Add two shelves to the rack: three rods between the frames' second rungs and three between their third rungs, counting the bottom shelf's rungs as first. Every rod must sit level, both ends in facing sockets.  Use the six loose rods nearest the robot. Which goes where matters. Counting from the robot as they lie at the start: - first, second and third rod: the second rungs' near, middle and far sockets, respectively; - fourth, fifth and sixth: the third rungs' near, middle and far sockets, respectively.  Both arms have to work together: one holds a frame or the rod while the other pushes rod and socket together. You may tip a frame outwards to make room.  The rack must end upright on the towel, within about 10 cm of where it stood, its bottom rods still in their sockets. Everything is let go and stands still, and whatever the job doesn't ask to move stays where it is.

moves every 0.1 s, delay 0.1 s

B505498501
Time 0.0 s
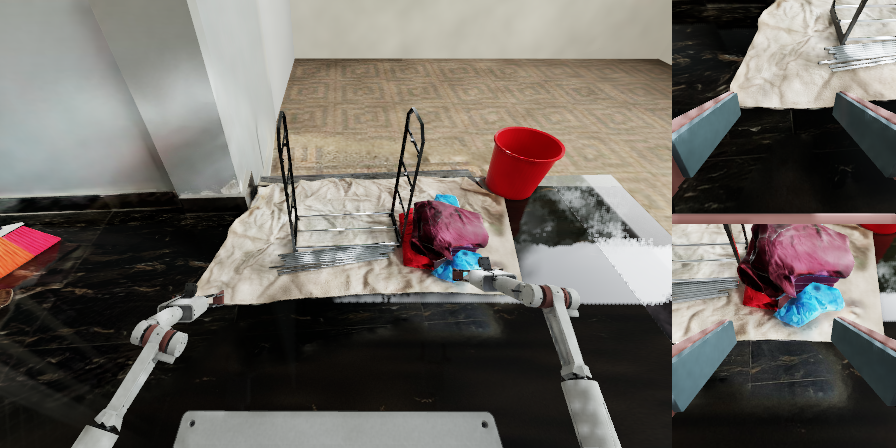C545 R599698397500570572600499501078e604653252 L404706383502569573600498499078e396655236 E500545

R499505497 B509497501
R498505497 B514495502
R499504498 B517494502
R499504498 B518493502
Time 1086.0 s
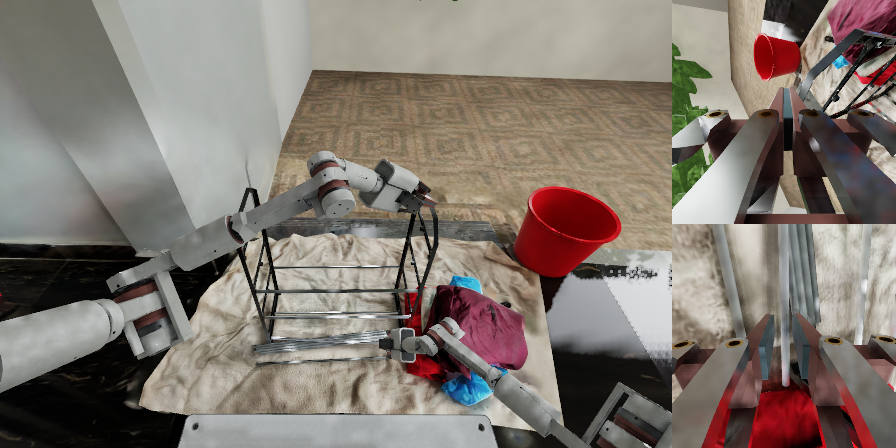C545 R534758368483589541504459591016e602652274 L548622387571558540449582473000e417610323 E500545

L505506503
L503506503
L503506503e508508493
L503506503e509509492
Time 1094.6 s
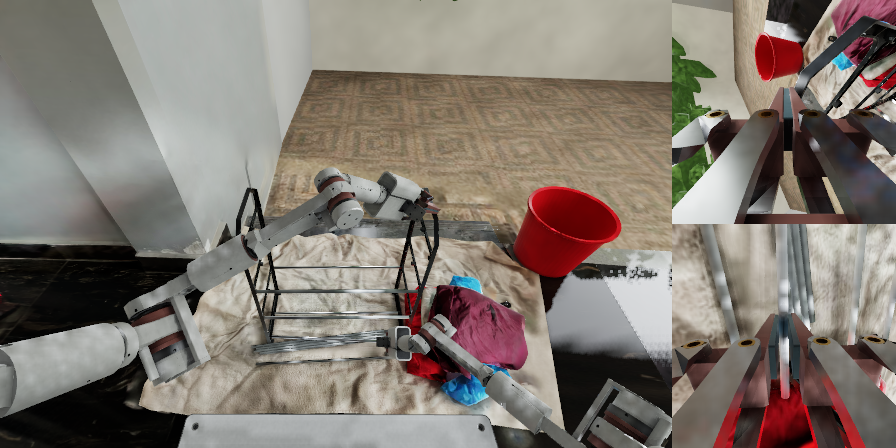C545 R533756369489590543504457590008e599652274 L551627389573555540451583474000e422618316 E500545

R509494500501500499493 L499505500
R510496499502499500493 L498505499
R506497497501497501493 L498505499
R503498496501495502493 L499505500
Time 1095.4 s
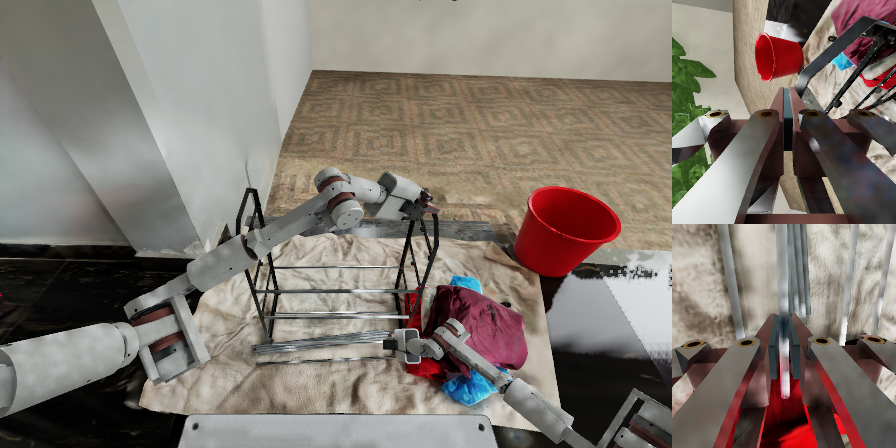C545 R534754367483588545498454589008e605652271 L551627389573555540451583474000e422618316 E500545

R490502501501500501493e490503497 L499505500
R490501501e490503495 L499505500
R490502499 L498504500
R491502500500499501493 L498504499
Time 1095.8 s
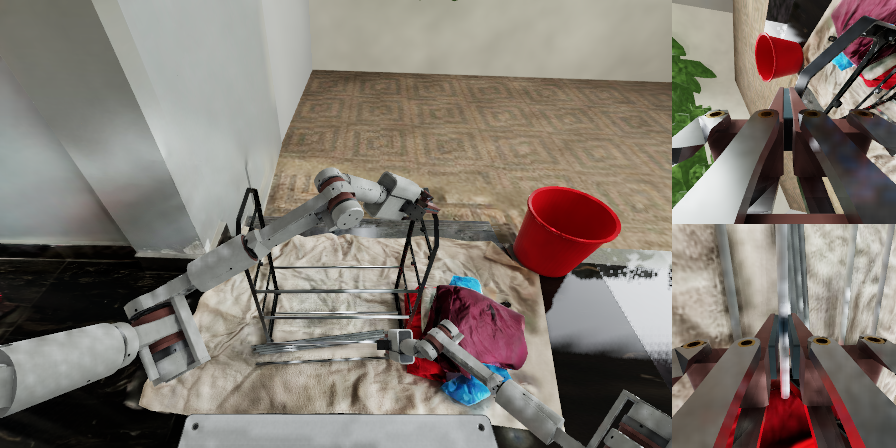C545 R530754368482587546498453588008e602653271 L551627389573555540451583474000e422618316 E500545

R493501501 L499505499
R495502502 L499505500
R495503503501500501493 L498505500
R496503503 L498505499
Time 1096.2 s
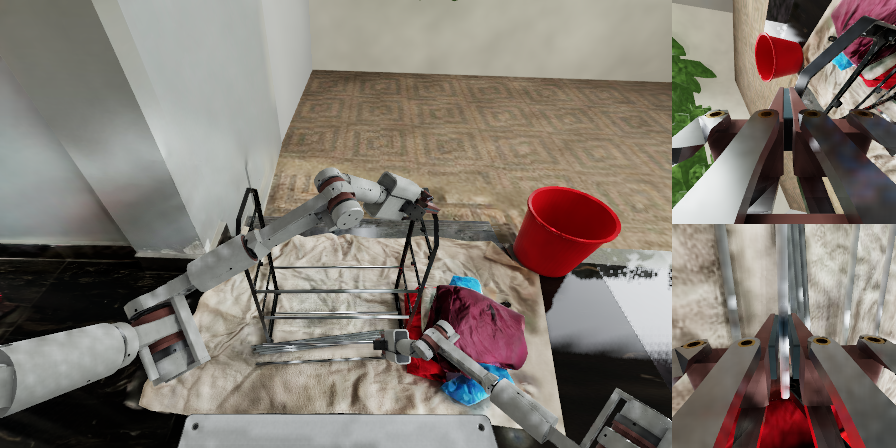C545 R528755369481587546498453588008e600653272 L551627389573555540451583474000e422618316 E500545

R497503502501499501493 L499504499
R497502502 L499504500
R498502502 L498505500
R498501502 L499505500
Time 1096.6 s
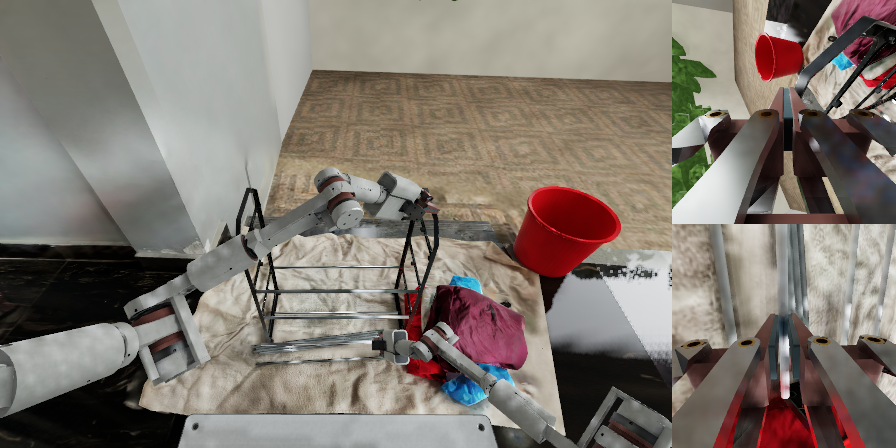C545 R527756369480586547498452588008e599653272 L551627389573555540451583474000e422618316 E500545

R498502502500499501493 L499505500
R499502502 L498505500
R500502503 L498505500
R499503503501499500493 L498504499
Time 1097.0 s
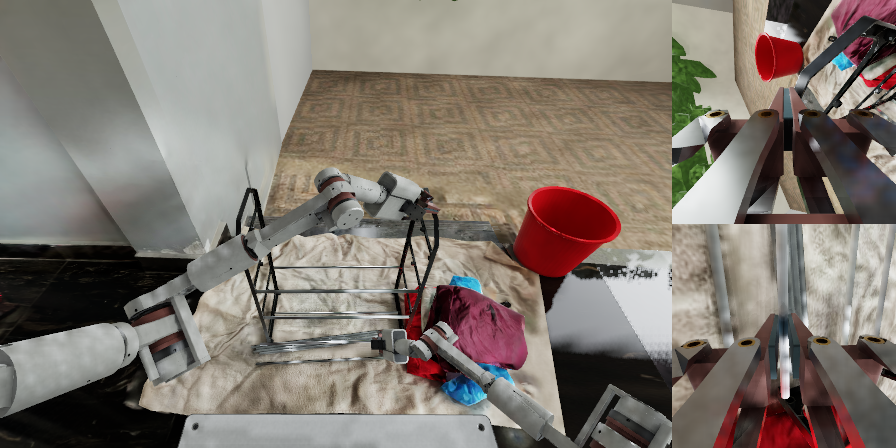C545 R526757370478586546497452588008e598653273 L551627389573555540451583474000e422618316 E500545

R498503503e496501497 L498504499
R499503502500499501493e496501497 L499505500
R498502502 L499505500
R500503503501500501493 L499505499
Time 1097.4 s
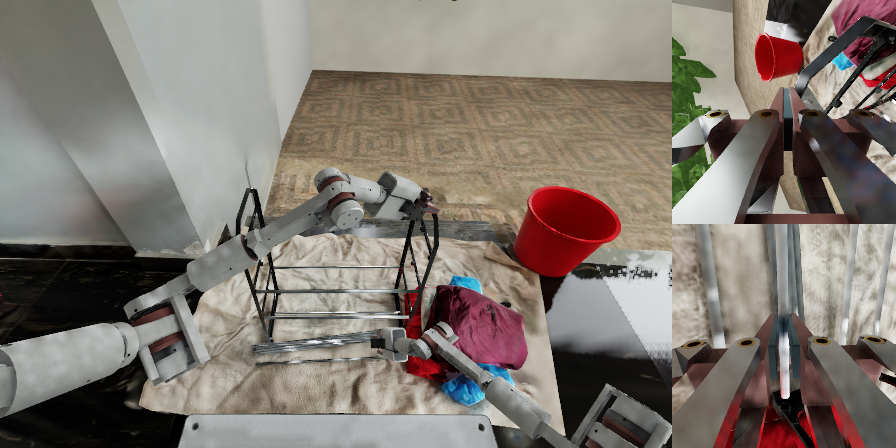C545 R526758371477585547496451587008e597653273 L551627389573555540451583474000e422618316 E500545

R499501502 L499505499
L498505500
L498504500
L499504500
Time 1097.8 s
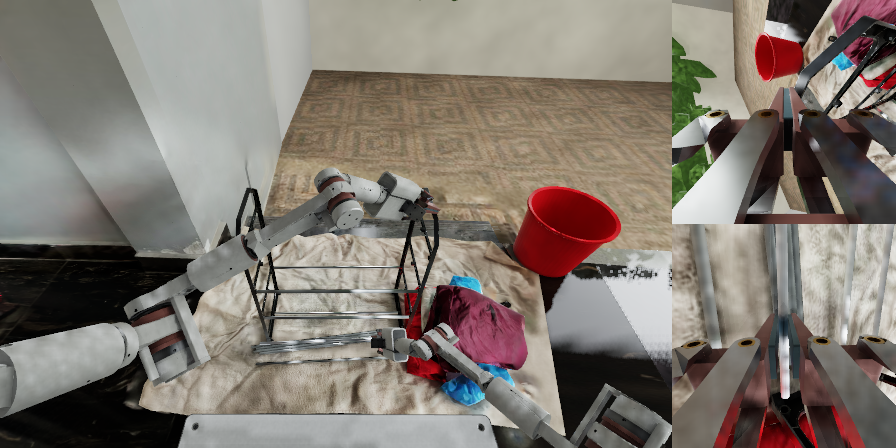C545 R526758372476585548497450587008e597653273 L551627389573555540451583474000e422618316 E500545

L499505499
L498505499
L498505500
L499504500
L499505500
L499505500
L498504499
L498505499
L499505500
L499505500
L498505499
L498505499
L499505500
L499504500
L498504500
L498505500
R502501500 L499505499
R503501501 L499504499
R504501500 L498505500
R503500500 L498505500
R503500501 L499504499
R504500500 L499504500
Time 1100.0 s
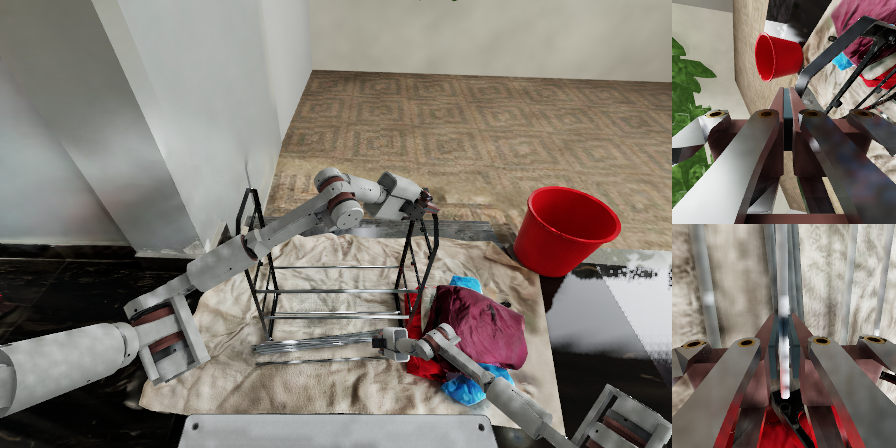C545 R527759372476585548497450587008e598653273 L551627389573555540451583474000e422618316 E500545

R504501500 L499505500
R503501500 L499505500
L498505499
L498505499
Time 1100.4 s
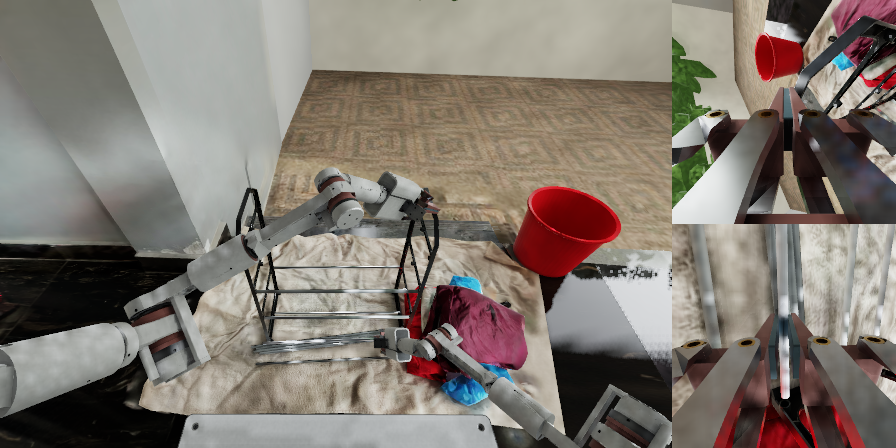C545 R528759372476585548497450587008e599653273 L551627389573555540451583474000e422618316 E500545

L498505500
L499504500
L499504499
L498505500
L499505500
L499505499
L498505499
L498504500
L499504500
L499505500
L499505499
R501499500 L498504499
R503499499 L498504500
R503500499 L499505500
R503500500 L499505499
